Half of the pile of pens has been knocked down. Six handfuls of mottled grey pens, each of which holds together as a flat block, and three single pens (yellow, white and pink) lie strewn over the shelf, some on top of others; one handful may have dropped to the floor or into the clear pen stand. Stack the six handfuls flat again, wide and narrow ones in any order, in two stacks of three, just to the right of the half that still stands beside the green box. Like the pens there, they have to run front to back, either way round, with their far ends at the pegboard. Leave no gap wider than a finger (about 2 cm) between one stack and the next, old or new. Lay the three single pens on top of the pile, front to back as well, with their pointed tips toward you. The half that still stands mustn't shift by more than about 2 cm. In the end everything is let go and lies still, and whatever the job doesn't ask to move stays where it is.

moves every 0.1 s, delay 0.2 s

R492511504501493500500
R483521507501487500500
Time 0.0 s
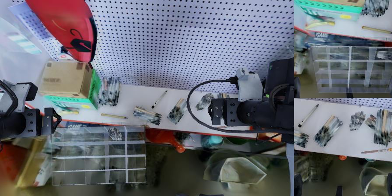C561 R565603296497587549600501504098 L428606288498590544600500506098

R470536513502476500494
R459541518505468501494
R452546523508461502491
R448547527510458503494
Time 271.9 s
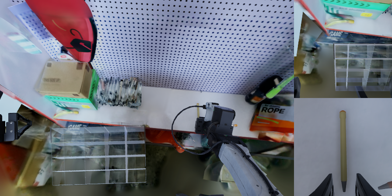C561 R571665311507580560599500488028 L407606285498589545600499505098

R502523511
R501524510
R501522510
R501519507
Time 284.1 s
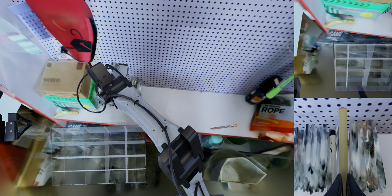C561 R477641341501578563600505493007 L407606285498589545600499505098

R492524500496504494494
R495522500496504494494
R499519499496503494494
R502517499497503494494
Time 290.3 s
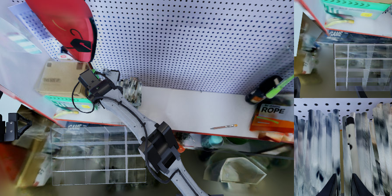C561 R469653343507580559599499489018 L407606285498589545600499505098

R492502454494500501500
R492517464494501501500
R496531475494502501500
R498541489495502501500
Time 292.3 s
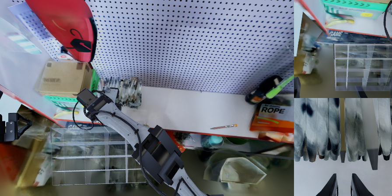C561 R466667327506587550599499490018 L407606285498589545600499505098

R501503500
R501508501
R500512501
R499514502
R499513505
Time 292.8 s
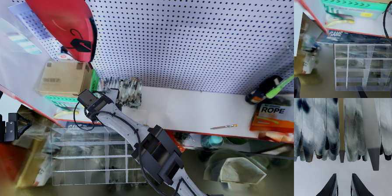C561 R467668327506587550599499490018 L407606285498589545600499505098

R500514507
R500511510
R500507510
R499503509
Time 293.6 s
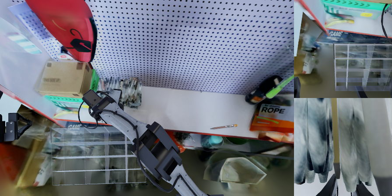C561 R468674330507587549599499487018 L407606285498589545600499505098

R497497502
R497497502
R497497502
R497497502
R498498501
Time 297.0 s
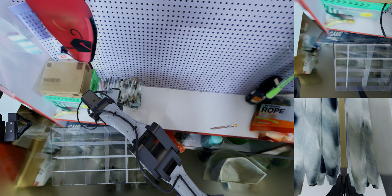C561 R467673331507585553599499488004 L407606285498589545600499505098

R500498475496499500497
R501497478496499500497
R501497482496499500497
R501497484496499501497
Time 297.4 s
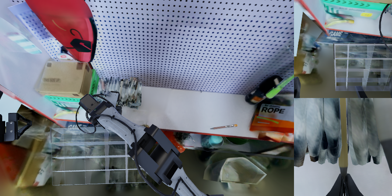C561 R466674327507585553599499488004 L407606285498589545600499505098

R501497484496499500497
R501497484496499500497
R501497484496499500497
R502497486496499500497
R502497492
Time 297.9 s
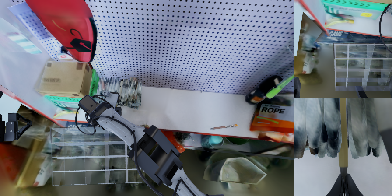C561 R466674326507585553599499488004 L407606285498589545600499505098

R501497498
R501497501
R501497502
R501497502
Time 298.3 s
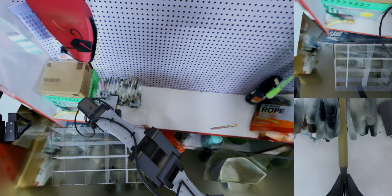C561 R466674322506587549599499489004 L407606285498589545600499505098

R501497503
R501498503
R501498503
R501498503
R500498503
R500498503
R500498503
R500498502502500500515
R499498502501500500515
R500498501501500500512
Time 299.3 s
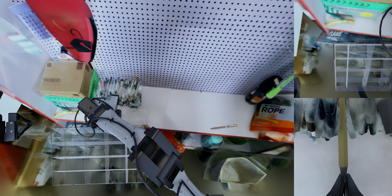C561 R466674322506587549599499489005 L407606285498589545600499505098

R499497503
R499497503
R499497503
R499497506
R499497510
R499497515
R499497520
R500499522
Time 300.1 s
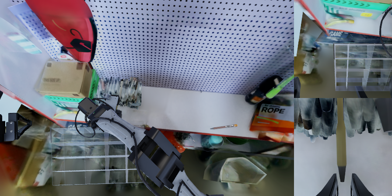C561 R466674322507587549599498489018 L407606285498589545600499505098

R503507520
R504516514498499496500
R504523509496498495500
R503525504495498495500
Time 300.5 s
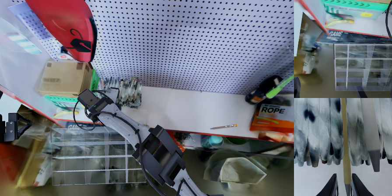C561 R466667329503585553599504488018 L407606285498589545600499505098

R502523502496498496500
R501520501496498496500
R501520500497498497500
R500520501497499497500
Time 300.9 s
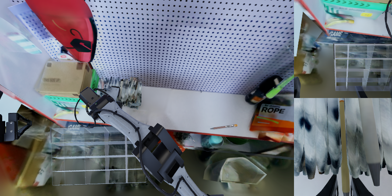C561 R466668330505585552599502488018 L407606285498589545600499505098

R500520500497499497500
R500518501497499498500
R501512500498499498500
R500503501
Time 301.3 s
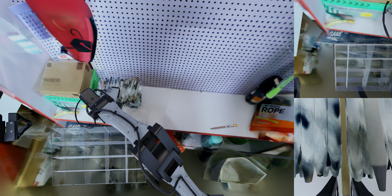C561 R466671330506586551599500489018 L407606285498589545600499505098

R499498501
R499498500
hold
hold
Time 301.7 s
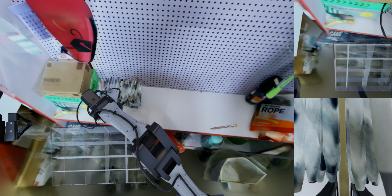C561 R467673330507586550599498489018 L407606285498589545600499505098

R499498500500500501494
R499497500500500501494
R500497500500500500485
R500497500500500500488
R500497500500500500494
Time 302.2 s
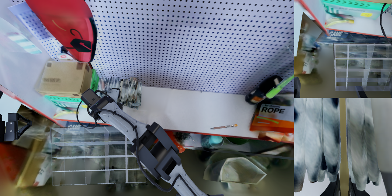C561 R467673330506587550599499490010 L407606285498589545600499505098

R500498500500500500494
R500498500500500500494
hold
hold
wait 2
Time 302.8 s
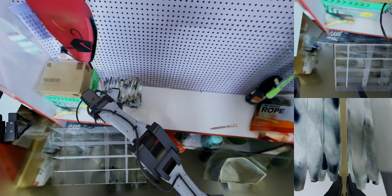C561 R466673330506587550599499490007 L407606285498589545600499505098

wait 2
R500498497
R499497494499500500494
R499495488498500501494
R498493483497500501494
R499489480495501501494
R498486476493501501494
R498483474490501502494
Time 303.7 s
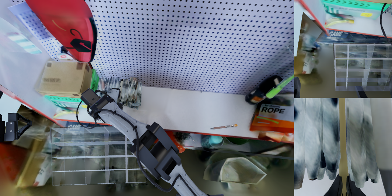C561 R467673330507587549599498490007 L407606285498589545600499505098

R498481474489501502494
R498481476489501503494
R498482478489501502494
R498484479489501502494
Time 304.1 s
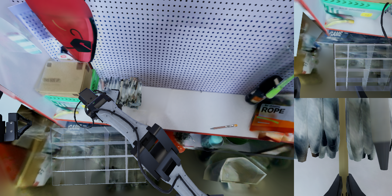C561 R466670325506591541599498490007 L407606285498589545600499505098

R498486480490501501494
R500494479489501500494
R501500478488501499494
R501504478488501499494
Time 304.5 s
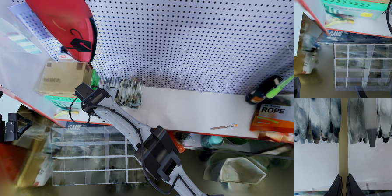C561 R465662322503594535599501490007 L407606285498589545600499505098

R501505477488501498494
R500504477488501498494
R499503478488501499494
R500503478489501499494
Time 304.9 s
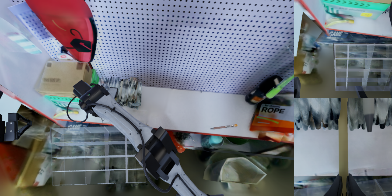C561 R465660318501596527599501490008 L407606285498589545600499505098

R500503478489500498494
R499501477490500498494
R499500475490501498494
R500497472492501498494
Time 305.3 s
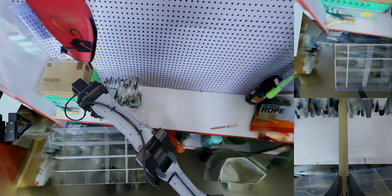C561 R464657315500598520599502489008 L407606285498589545600499505098

R499492471495501497494
R500484478503501497494
R502474484510501497494
R506468496517501498494
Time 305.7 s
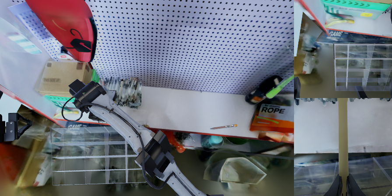C561 R464656310501599515599500490008 L407606285498589545600499505098

R506463509522502500494
R508469519523502500494
R508478525523502500494
R508487524520502499494
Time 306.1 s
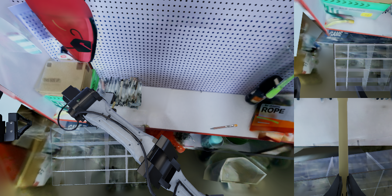C561 R466650307505597525600498491008 L407606285498589545600499505098

R507488523519501499494
R503486518515501501494
R502484512511501501494
R501483507508500502494
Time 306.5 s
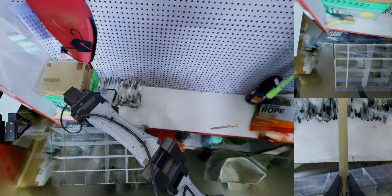C561 R468649312507592539599497489008 L407606285498589545600499505098

R502485504506500501494
R502486503505500501494
R503487502505500500494
R503489501504500500494
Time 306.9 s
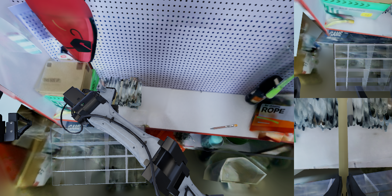C561 R467648314506590543599498489008 L407606285498589545600499505098

R502493500
R501498500
R500503500
R500504499
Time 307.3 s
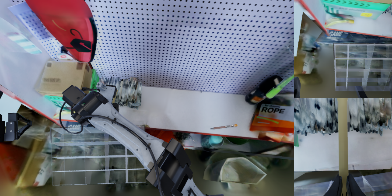C561 R468645314506588547599499489008 L407606285498589545600499505098

R500504499
R500503499
R499502500
hold
